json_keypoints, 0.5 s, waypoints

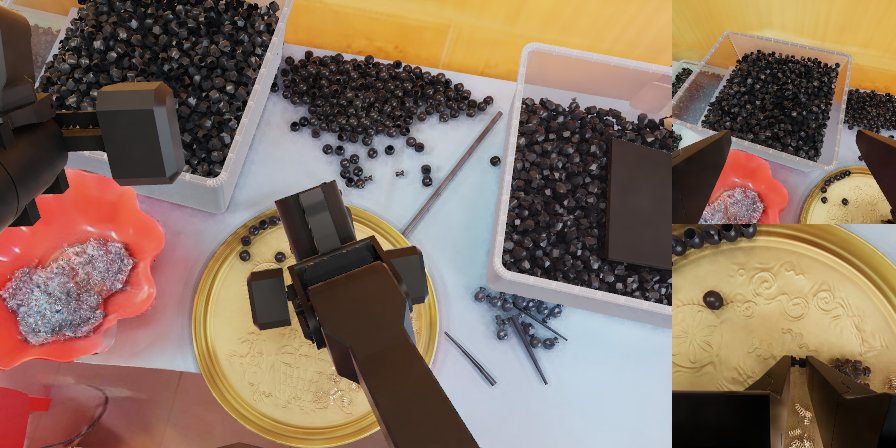R 318 38 35, 32 12 -94, 36 -93 1, 8. L 341 243 316, 73 19 -65, 24 -97 -1, 86. Camera 166 6 657, 34 7 -94, 20 -98 0
{"right": {"points": [279.4, 24.2, 148.2, 312.6, 51.4, 35.3, 322.7, 25.0, 35.4]}, "left": {"points": [252.7, 219.9, 394.2, 353.6, 191.3, 315.4, 327.9, 294.1, 316.5]}}

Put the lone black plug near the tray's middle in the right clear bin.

{"right": {"points": [280.3, 24.4, 178.9, 315.1, 48.2, 66.1, 322.5, 28.9, 66.2]}, "left": {"points": [252.5, 220.0, 394.1, 353.4, 191.3, 315.3, 327.7, 294.2, 316.3]}}
